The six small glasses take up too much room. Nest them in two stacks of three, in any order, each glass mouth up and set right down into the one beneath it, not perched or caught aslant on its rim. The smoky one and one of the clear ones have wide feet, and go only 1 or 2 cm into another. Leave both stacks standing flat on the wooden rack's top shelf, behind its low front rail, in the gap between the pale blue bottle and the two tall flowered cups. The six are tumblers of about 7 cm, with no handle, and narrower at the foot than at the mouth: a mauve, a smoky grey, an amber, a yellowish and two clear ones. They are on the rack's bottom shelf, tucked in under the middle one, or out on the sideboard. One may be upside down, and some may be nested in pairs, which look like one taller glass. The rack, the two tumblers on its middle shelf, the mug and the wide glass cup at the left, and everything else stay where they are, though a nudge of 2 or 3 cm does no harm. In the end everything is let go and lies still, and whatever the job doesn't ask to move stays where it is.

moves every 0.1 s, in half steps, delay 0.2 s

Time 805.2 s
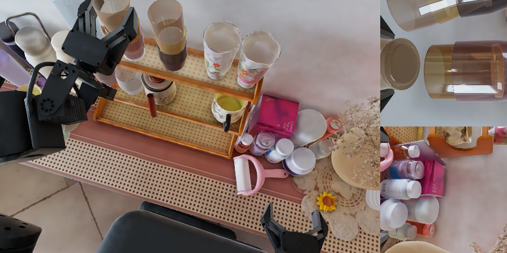C571 R563659256515528595599499484104e613598168 L466589344541477588409495541065e367584261

L499496511
L500492500
L498494501
L498494501
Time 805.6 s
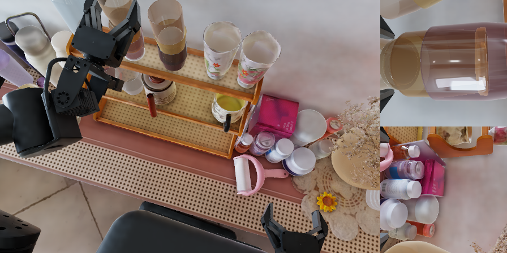C571 R563659256515528595599499484104e613598168 L466591349537473589407496538065e369598263

L500496500
L500496500
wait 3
L498518501501500496508
L497538499500500494500
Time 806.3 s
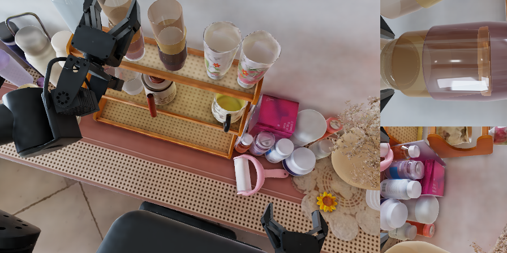C571 R563659256515528595599499484104e613598168 L466591349537473589407496538065e369599262

L500558500
L502554499
L502534499497502499522
L502520499497502499522
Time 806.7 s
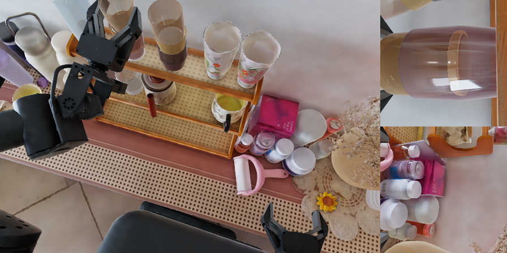C571 R563659256515528595599499484104e613598168 L465597349536470588407498537065e370603262

L500510500498500501516
L500510500
L502508499
L501508497
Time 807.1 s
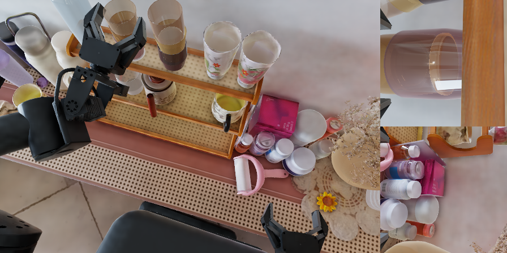C571 R563659256515528595599499484104e613598168 L465599349536470588407499538086e371605261

L501508497
L501506497
hold
hold
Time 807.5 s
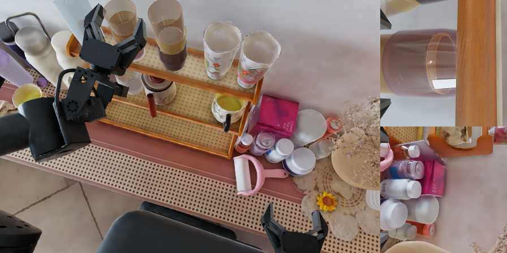C571 R563659256515528595599499484104e613598168 L465600349536471589407499538086e370605261

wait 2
L491500478
L480500454
L474502429501502502507
L470506415499502503507
L476512428497502505507
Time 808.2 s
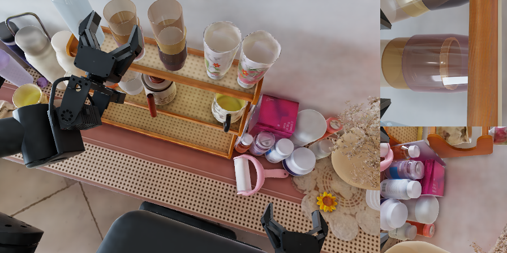C571 R563659256515528595599499484104e613598168 L462599343535470589407500537087e368598261

L484512444
L491508472
L499504492
hold
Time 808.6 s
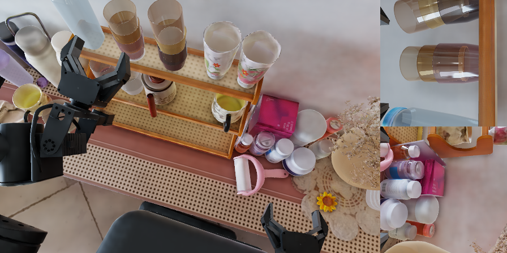C571 R563659256515528595599499484104e613598168 L458600330536471589407499538094e367581261

hold
hold
hold
hold
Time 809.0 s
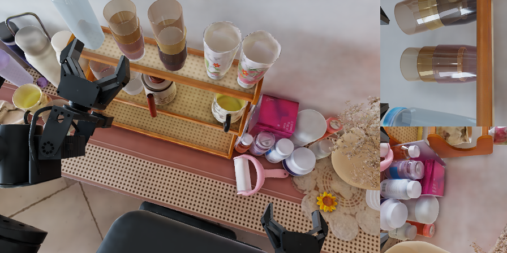C571 R563659256515528595599499484104e613598168 L458600329537471589407499538095e367579261

hold
hold
hold
hold
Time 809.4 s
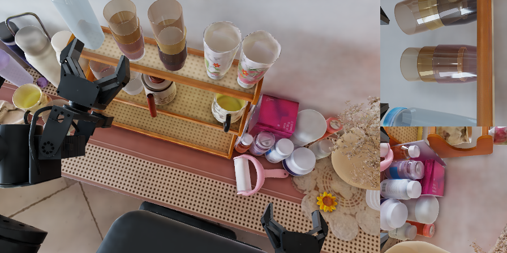C571 R563659256515528595599499484104e613598168 L458600329537471589407499538095e367579261

hold
hold
hold
hold
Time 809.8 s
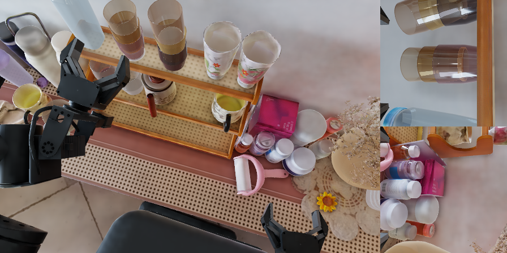C571 R563659256515528595599499484104e613598168 L458600329537471589407499538095e367579261

done
